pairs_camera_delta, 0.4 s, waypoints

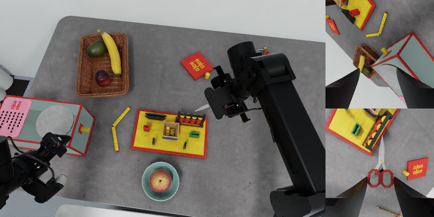R 181 -28 649, -12 18 98, -42 -90 12, 45. L -274 99 557, 24 -25 94, -72 60 34, 62. Camera 765, 0 -38 -92

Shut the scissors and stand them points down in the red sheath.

R: position x=-52 y=-14 z=-18 rotation rx=+8.9 ry=+5.2 rz=-17.1 grip=-11 | L: position x=+0 y=+0 z=+0 grip=+1
